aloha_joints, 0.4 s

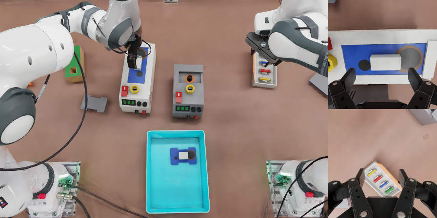R joints 7 -15 16 -134 4 120 -108, 423 -330 282, 0 0 -100, 76 65 0, 62. L joints -49 19 14 -110 -7 127 -115, 494 156 173, -2 0 -100, 99 -11 -2, 88. Camera -38 27 1054, 32 1 -95, -1 -100 -1
[-0.853, 0.335, 0.249, -1.912, -0.125, 2.217, -2.010, 1.00, 0.129, -0.253, 0.283, -2.338, 0.078, 2.097, -1.892, 0.71]

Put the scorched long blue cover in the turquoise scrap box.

[-0.856, 0.359, 0.251, -1.912, -0.124, 2.255, -2.036, 1.00, 0.129, -0.253, 0.283, -2.338, 0.078, 2.097, -1.892, 0.71]
